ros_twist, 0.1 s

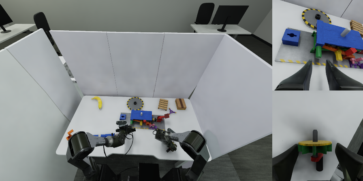R 189 -233 34, 0 -51 -86, -74 -58 35, 72. L 295 99 110, 76 -20 -62, -2 -96 28, 26. Camera -95 19 944, 68 4 -73, 5 -100 0

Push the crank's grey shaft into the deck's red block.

right_twist: {linear: {x: -0.003, y: -0.003, z: -0.001}, angular: {x: 0.00, y: 0.00, z: 0.00}}
right_gripper: {position: 0.072}
left_twist: {linear: {x: 0.000, y: 0.000, z: 0.000}, angular: {x: 0.00, y: 0.00, z: 0.00}}
left_gripper: {position: 0.026}
